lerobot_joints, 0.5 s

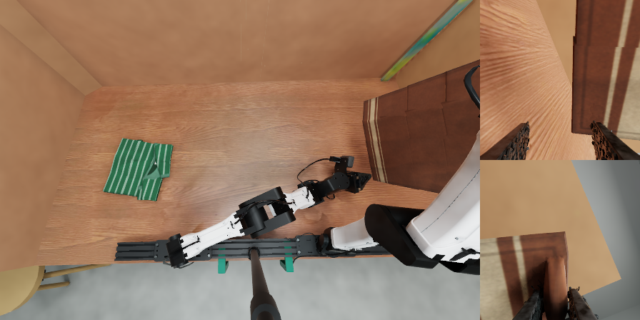R joints -7 99 151 -42 80 -72, 248 -449 664, 3 -100 5, -45 3 89, 12. L joints -69 158 110 40 5 -64, 237 -424 75, 27 -95 -13, -38 -23 90, 43. Camera 67 35 782, 34 0 -94, -3 -100 -2
{"right_j1.pos": -7.3, "right_j2.pos": 98.7, "right_j3.pos": 150.7, "right_j4.pos": -42.3, "right_j5.pos": 79.8, "right_j6.pos": -72.2, "right_grip.pos": 12, "left_j1.pos": -69.1, "left_j2.pos": 158.5, "left_j3.pos": 110.5, "left_j4.pos": 40.2, "left_j5.pos": 4.8, "left_j6.pos": -63.9, "left_grip.pos": 46}

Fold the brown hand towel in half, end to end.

{"right_j1.pos": -7.3, "right_j2.pos": 98.7, "right_j3.pos": 150.7, "right_j4.pos": -42.3, "right_j5.pos": 79.8, "right_j6.pos": -72.2, "right_grip.pos": 0, "left_j1.pos": -68.7, "left_j2.pos": 167.1, "left_j3.pos": 130.5, "left_j4.pos": 31.3, "left_j5.pos": 5.3, "left_j6.pos": -65.4, "left_grip.pos": 45}
